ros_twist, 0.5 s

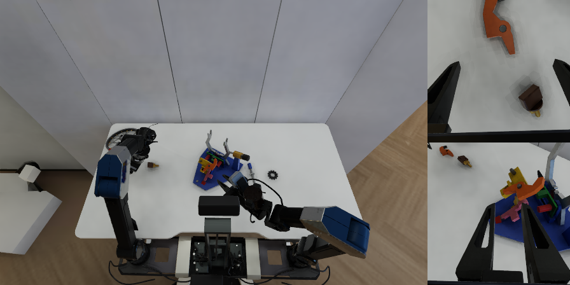R 218 -15 193, 70 66 -26, 69 -73 0, 27. L 352 383 66, 17 45 -88, 95 -32 2, 95. Camera -139 4 951, 57 2 -82, 2 -100 -1

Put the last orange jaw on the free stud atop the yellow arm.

right_twist: {linear: {x: 0.000, y: 0.000, z: 0.000}, angular: {x: 0.00, y: 0.00, z: 0.00}}
right_gripper: {position: 0.027}
left_twist: {linear: {x: 0.005, y: 0.032, z: -0.009}, angular: {x: 0.00, y: 0.00, z: 0.17}}
left_gripper: {position: 0.097}
